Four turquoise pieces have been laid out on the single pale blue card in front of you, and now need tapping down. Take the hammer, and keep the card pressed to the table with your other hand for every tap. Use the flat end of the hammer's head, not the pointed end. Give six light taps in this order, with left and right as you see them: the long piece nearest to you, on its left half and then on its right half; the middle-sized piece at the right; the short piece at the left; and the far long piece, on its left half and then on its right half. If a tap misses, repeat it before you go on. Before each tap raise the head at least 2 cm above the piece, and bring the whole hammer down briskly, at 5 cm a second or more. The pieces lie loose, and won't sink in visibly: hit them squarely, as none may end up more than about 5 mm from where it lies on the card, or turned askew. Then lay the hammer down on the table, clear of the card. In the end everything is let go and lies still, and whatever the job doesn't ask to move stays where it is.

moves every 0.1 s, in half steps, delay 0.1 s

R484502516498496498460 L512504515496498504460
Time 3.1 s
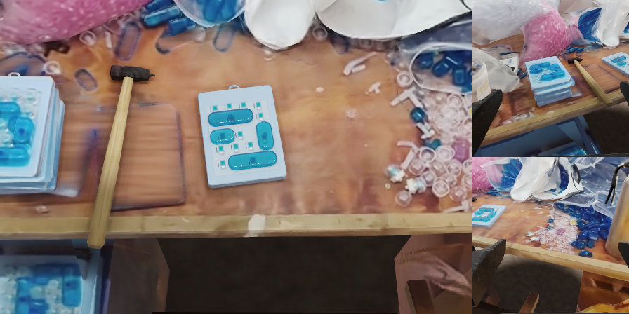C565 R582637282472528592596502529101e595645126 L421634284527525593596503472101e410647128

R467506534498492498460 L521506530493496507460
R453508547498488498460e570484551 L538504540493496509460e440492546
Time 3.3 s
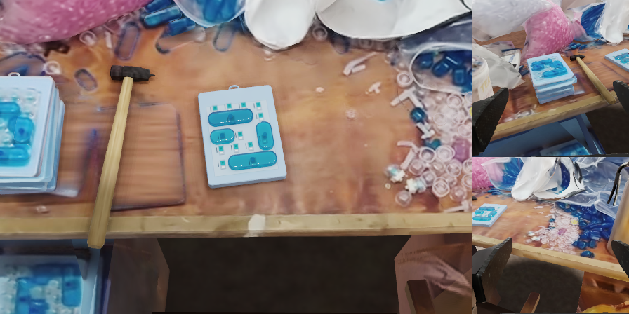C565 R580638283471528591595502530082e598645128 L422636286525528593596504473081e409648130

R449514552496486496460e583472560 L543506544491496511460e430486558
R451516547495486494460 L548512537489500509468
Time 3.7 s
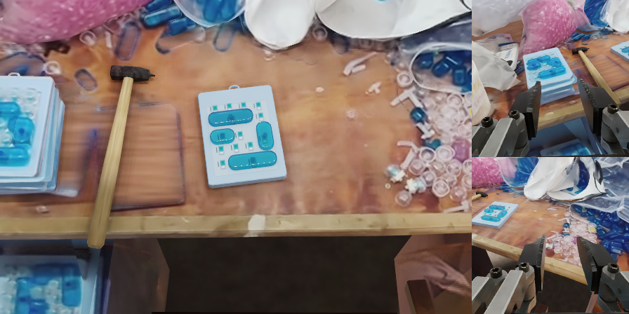C565 R571640293464531588592500538026e611642140 L428638294518536592597509477032e396646142

R451514549498486498481e568460573 L546514537491498511500
R457520549495488494495 L544518538491498511500
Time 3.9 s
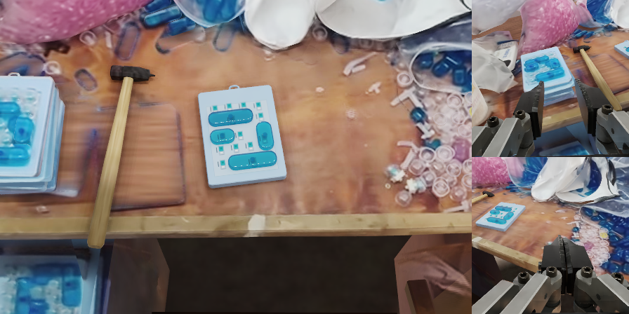C565 R566641298460532586590500543002e616640148 L432639299515539591597511479028e387640150

R451522551496488496500 L544520540491498509500e433444611
R455518551498488496500e538474580 L542518538491498511500e445446612
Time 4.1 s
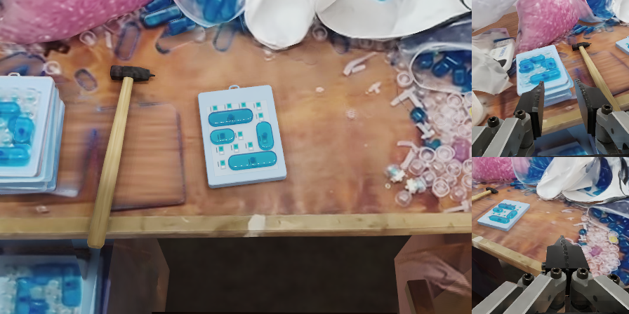C565 R561643303456534583589500546000e621637155 L436641302512543590597513480028e380636160

R455522551496488496500e536468581 L538520538489498511500
R455524551495488494500 L542520540489496511500
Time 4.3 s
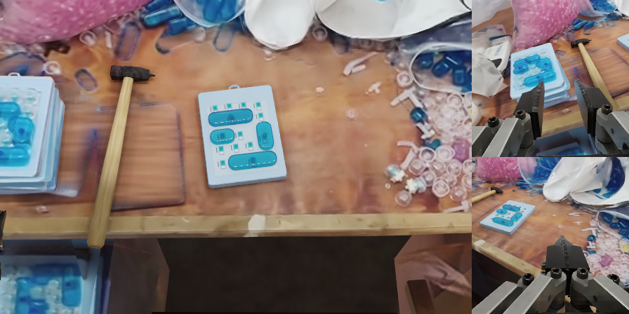C565 R556644308453535581586499550000e624635163 L439643306509546588597516481028e375631171

R457522549496488496500 L538516540491496511500e492470615
R457520551498488496500e502498578 L540518540491498511500e499468611
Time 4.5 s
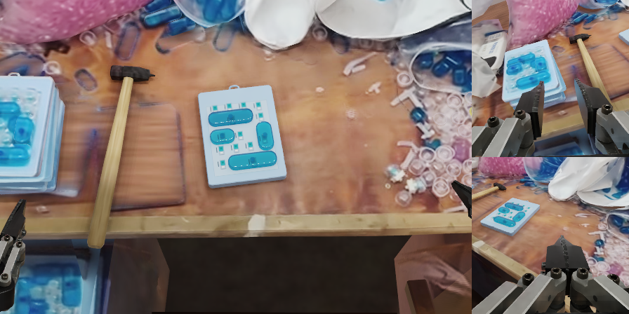C565 R551646313450537578584499554000e626634171 L443645309506550586597518483028e374629183

R453522553498488496500e498496583 L537520542491496511500
R457524549496488496500 L537518542493496509500
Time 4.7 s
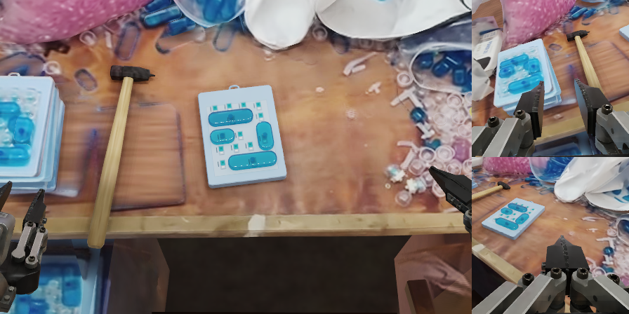C565 R547648318447538576582498558000e625635179 L446647313502553584596522484028e374626193

R457524551496486496500 L538520540491496509500e524478600
R455524553496486496500 L537524542489494511500e531474601
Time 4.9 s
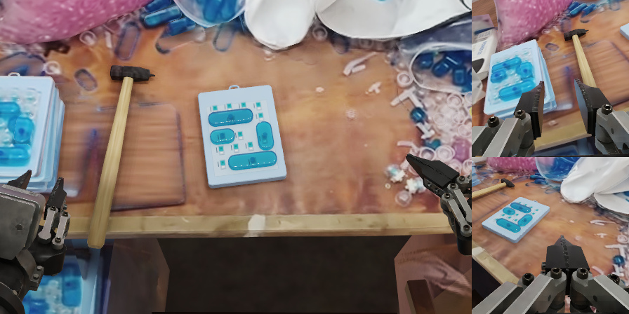C565 R542651322444540573579498562000e624635187 L449650317499556583596524485028e377625203

R459524552496488498500 L535520543491496513500
R457524551496488496500e482492574 L532524541491496511500
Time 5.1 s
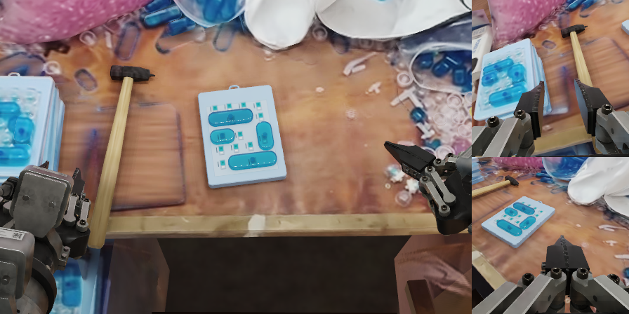C565 R537653327441541569575498566000e621637194 L453652321495559580595527486028e380623213

R457528553496486496500e480486576 L530530541489494511500
R457526549498486496500 L528528541489494511500e547474582
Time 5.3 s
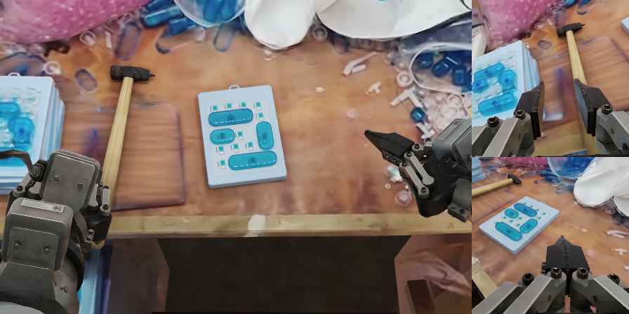C565 R533655332438543566572498569000e619637201 L456655324492562578594530486028e384622220

R459530548495486494500 L526528542487492513500e548468579
R455532549495484494500 L521528544488492515500
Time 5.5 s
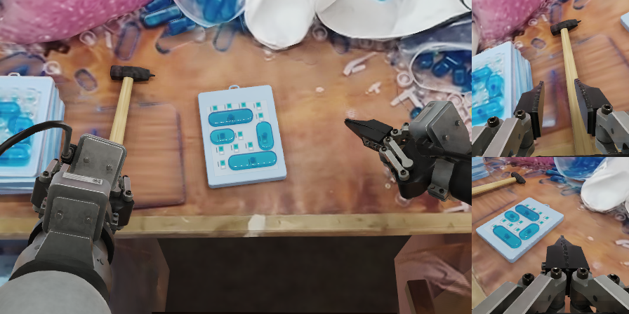C565 R528658337435545562568498573000e616636208 L459658328487565575593533487028e389620228

R461526550496486496500 L522528542489494513500
R464530544494486497500e467478568 L512530537489492511500
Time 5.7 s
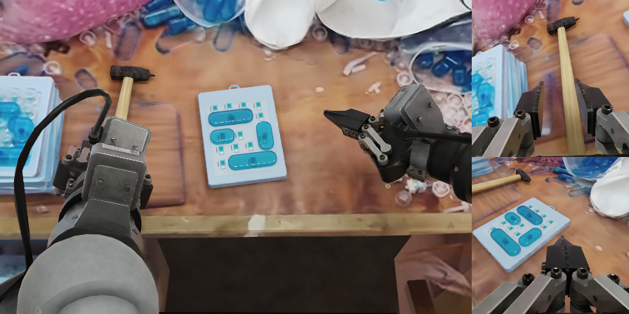C565 R523660341432546557564498577000e612635216 L461661332482568572592537488028e395618235

R470526539495488494500e470474561 L507526531489492511500e541466550
R475524533497490494500 L505520528491494511500e535460543
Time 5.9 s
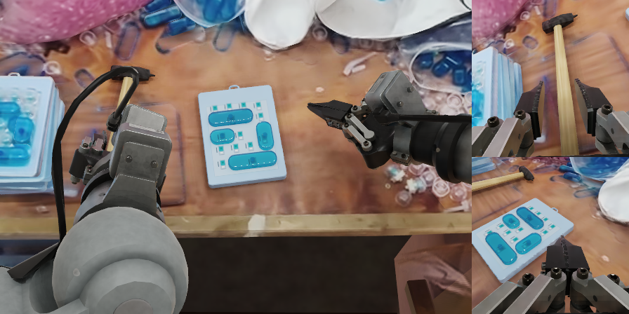C565 R519663345430548553559499580000e608634222 L463664335478570568591540488028e399616240

R484516522498492496500 L500510520495496509500
R488514515496494498500 L497510514497496506500
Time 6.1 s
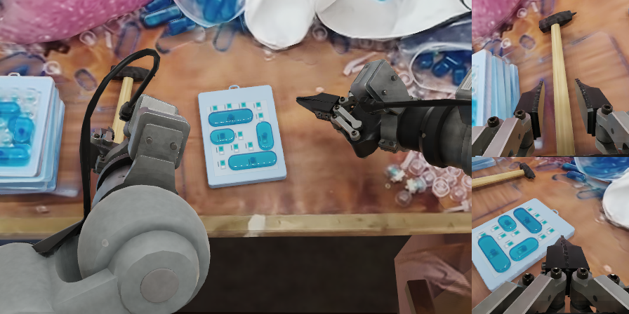C565 R516665348429550550556499583000e606632227 L463666337475571566590542489028e402613244

R490512515498494498500 L497512512494496505500e514466523
R487514513498492498500 L499512512494498505500e515454525
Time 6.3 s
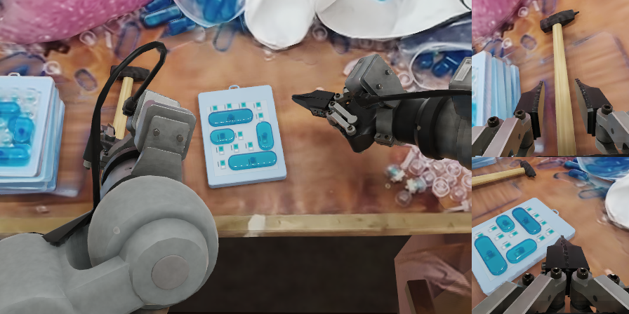C565 R515666349428550547555499584000e604631229 L463668338472572564589544489028e404611246

R491512511498494498500 L495500515499498506500
R491510511498496498500 L499504510498498504500
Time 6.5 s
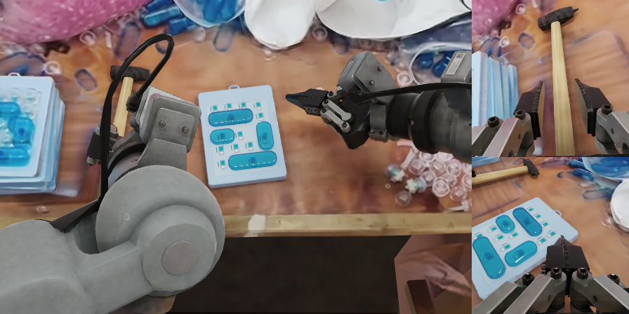C565 R514667350427551545552500585000e602630231 L462668339471572563589545489028e405608248

R495506507 L503506506e510464515
R494506505500496498500 L499506506496498502500e510452519
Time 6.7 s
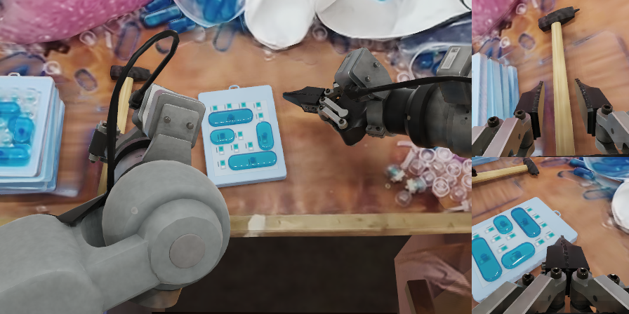C565 R513668351426551544551500586000e601630233 L463669340470573562588546490028e406606249

R493508507500494496500 L495502511497498506500
R489508507498494498500 L497504510
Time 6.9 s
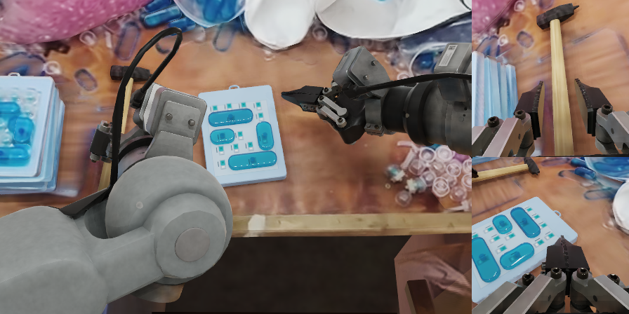C565 R512668351426552542550500587000e600629234 L462670340469573561588546490028e407602250

R494504505 L498504504e509476509
R502504502 Le505476508
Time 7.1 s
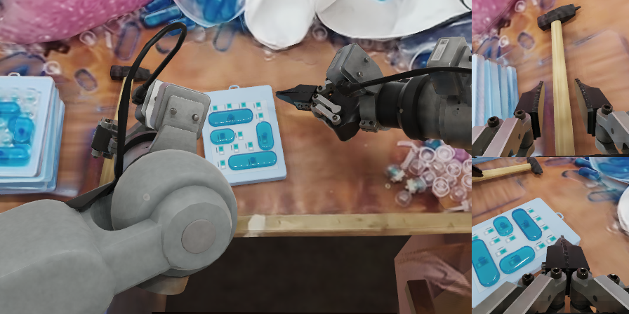C565 R511669352425552541548500588000e598629236 L462671341468573560588547490028e409601251

L500496504
hold
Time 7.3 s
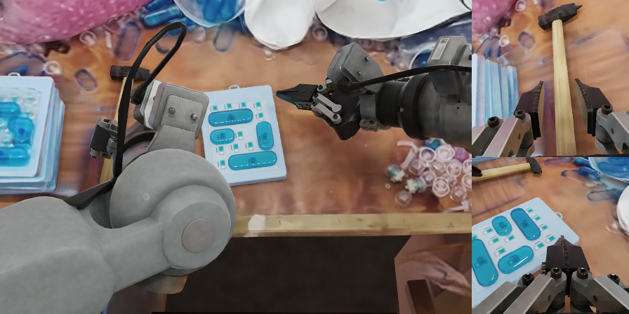C565 R511669352425553541548500588000e598629236 L462670341467573560587547490028e409598252

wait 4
L495510507498500500500
L491518513
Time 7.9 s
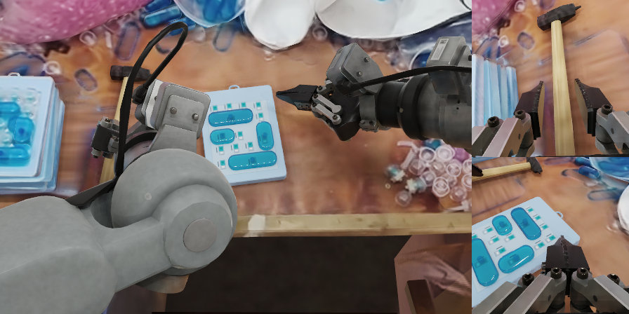C565 R511669352425553540548500588000e598629236 L462671341468573560587547490028e409598252

L488520515e511474509
L491520509e513464511
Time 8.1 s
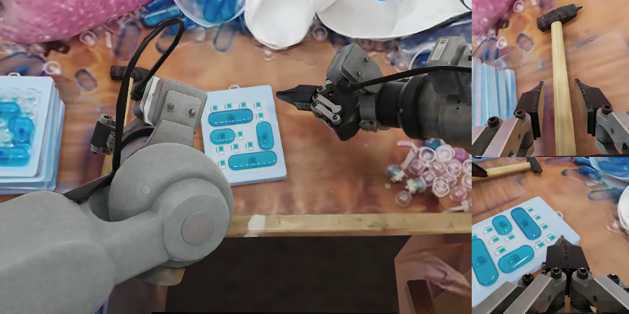C565 R511669352425553540548500588000e598629236 L461673343468574560588547489028e409598252

L489508511
L489508511
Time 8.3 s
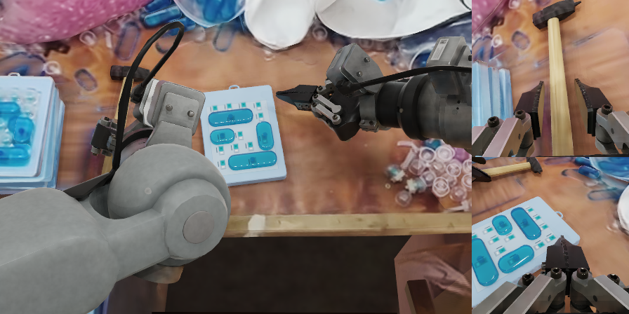C565 R511669352425553540548500588000e598629236 L461675344468574559588547489028e410595253

L495508509e513470509
L497510506498500502492e519462512
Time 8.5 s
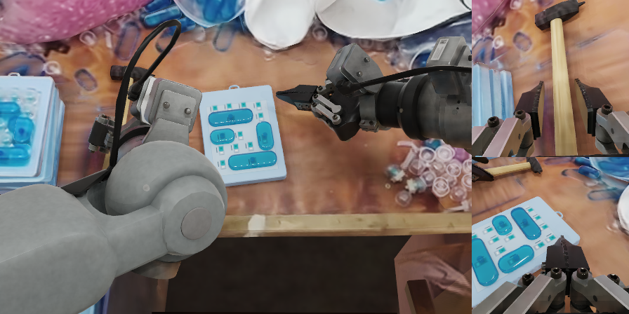C565 R511669352425553540548500588000e598629236 L460676344468574559588547489028e411593254

L497506510500500504492
L495508507500500502494
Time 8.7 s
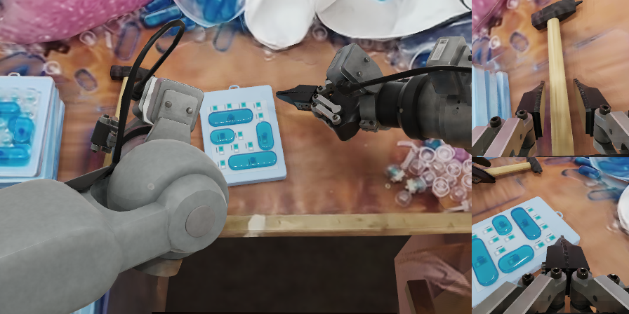C565 R511669352425553540548500588000e598629236 L460676345467574559587548489024e412590255

L498504502500500500478e509482505
L498504498500500500479e506482503
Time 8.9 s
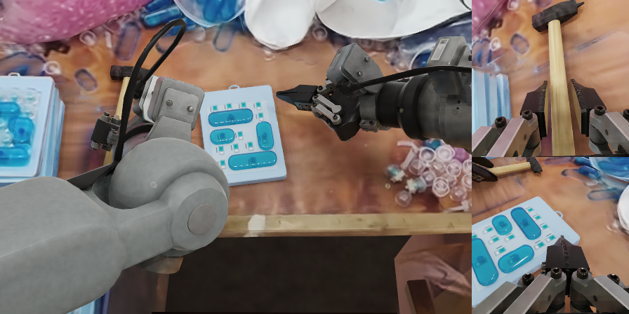C565 R511669352425553541548500588000e598628236 L460677346467573559587548489018e413589255

L498502498500500502484
L498502498498500500484
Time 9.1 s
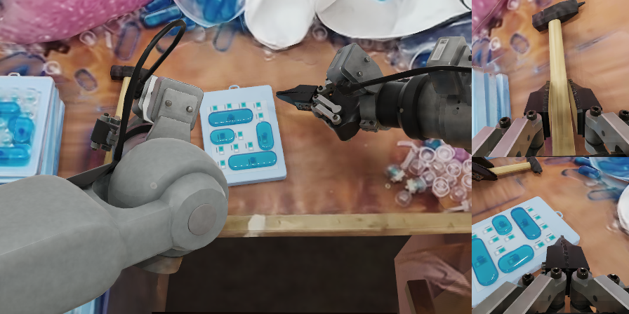C565 R511669352425553541548500588000e598628236 L460677346467573560587548489016e414587255

L500502498498500500484
hold
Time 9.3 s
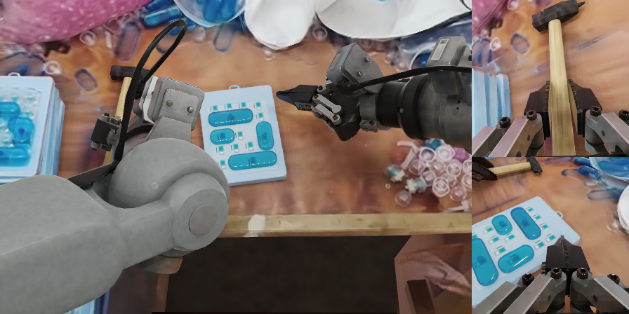C565 R511669352425553541548500588000e598628236 L460677346467573559587548489016e414587256

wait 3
R496502502 L500488498
R492504505 L502474498
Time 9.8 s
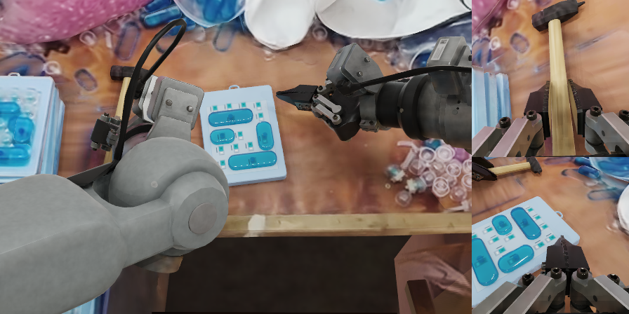C565 R511669352425553541548500588000e598628236 L460677346467574559587548489016e414587256

R488504505 L513450491502500496490
R484504504 L523430486503500490490e489442493
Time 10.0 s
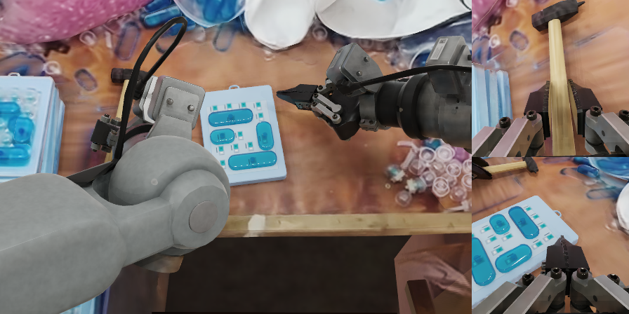C565 R511670352425553541548500588000e597629236 L460675344467575558587547488016e413585255

R490502503 L519446492503500492490e496440496
R490504503 L525454487502502484490
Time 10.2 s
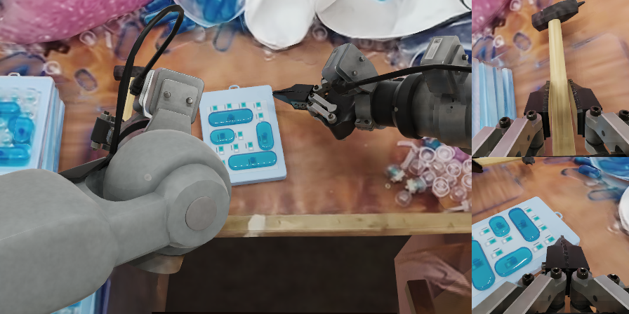C565 R510670353425553540548500588000e597629237 L463670342470576558589544489016e412581255

R488504505 L535464470499502470490
R486508503 L546460463500502462490
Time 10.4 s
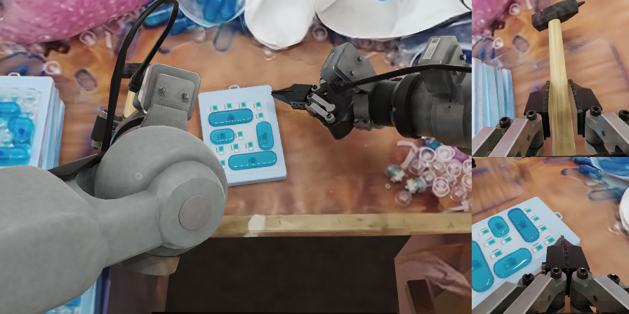C565 R509670353425553541548500588000e596629237 L465667340476578557592537488016e410578253

R488508503 L550466463500502460490
R490508503 L554478458498502460490
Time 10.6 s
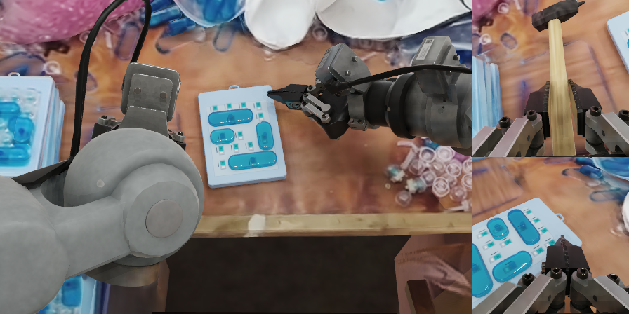C565 R508671353425553540548500588000e595629238 L470664336487581557596524488016e404577250

R490510503 L550482459498502462490
R492510503 L548490459496502462490
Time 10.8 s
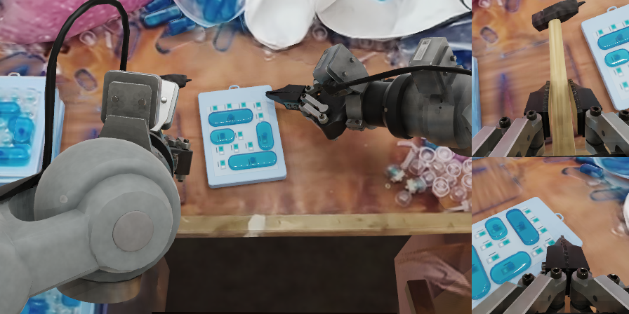C565 R508672354425553541548500588000e595629238 L475663332499583556599510487016e399578247

R494510501 L544492459496502462490
R494508501 L540494464498502462490
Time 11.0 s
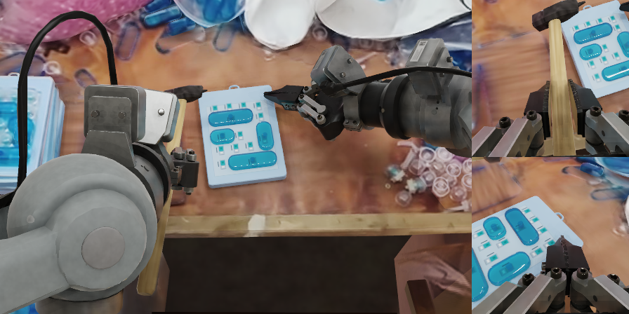C565 R507673354425553541548500588000e594629238 L481663328511583554599496486016e395580244

R494508501 L539496466496502462490
R494508501 L533500470496500462490
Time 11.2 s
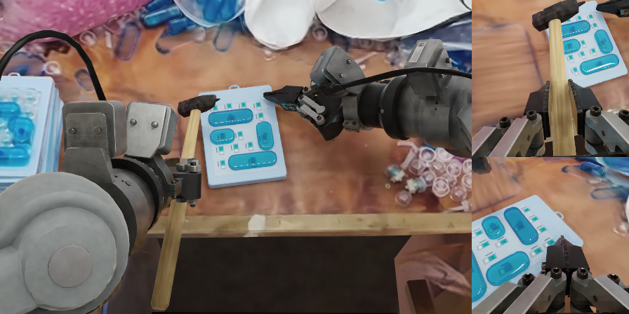C565 R507673354425553541548500588000e594629238 L485663324523582553597483485016e390582240

R496508498 L530498475496500460490e459544458
R496508498 L526500475496500462490e461546456
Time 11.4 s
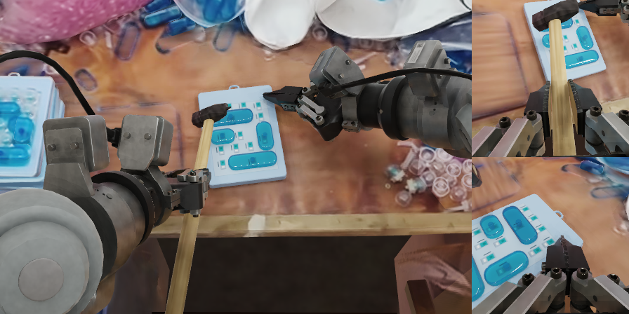C565 R507674354425553541548500588000e593630238 L489663321534579551594469486016e386586236

R496506498 L520500482496500464490
R496504498 L513498489498500478490
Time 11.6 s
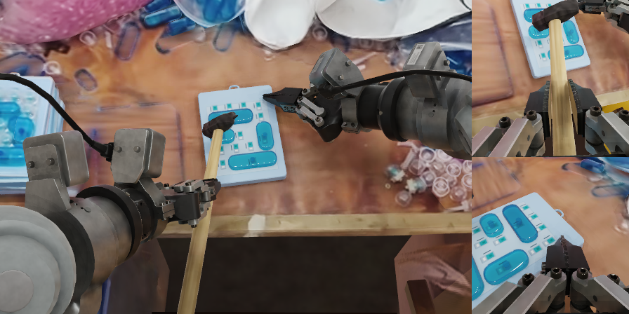C565 R507674354425553541548500588000e593630238 L492664318545574550589456486016e383590232

R496502498 L507500493498500478490
R496502498 L513494493499500472490
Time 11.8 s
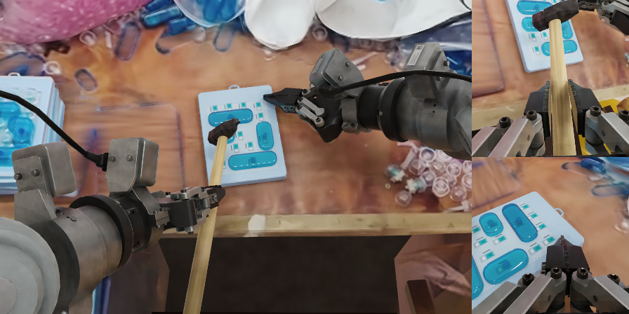C565 R507674354425553541548500588000e593630238 L494664317551571548585449486016e381592230

R496502498 L502502496498498478490
R496502498 L504500496498500476490
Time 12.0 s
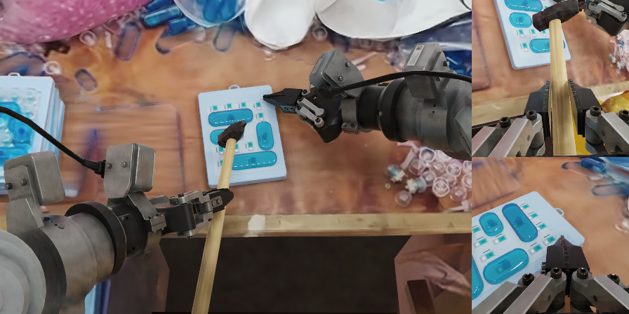C565 R507675354425553541548500588000e593630238 L495665315557567548580441487016e379594227

L510494497497500468490
L498502500496498478490
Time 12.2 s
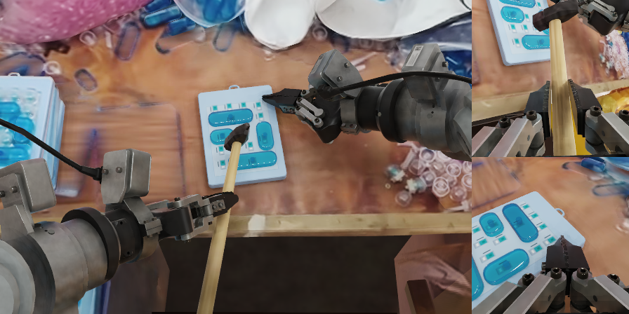C565 R507675354425553541548500588000e593630238 L497664314564561546573433487016e378595225

L498502502496498476490e492528479
L506494499497500466490e491536475
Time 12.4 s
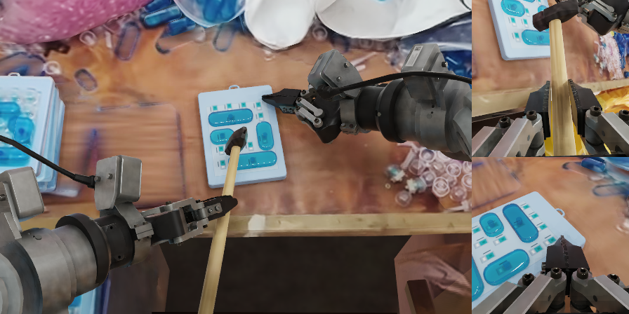C565 R507675354425553541548500588000e593630238 L497665314569556545567427488016e377598223

L496502500495500468490
L492504503495500474490
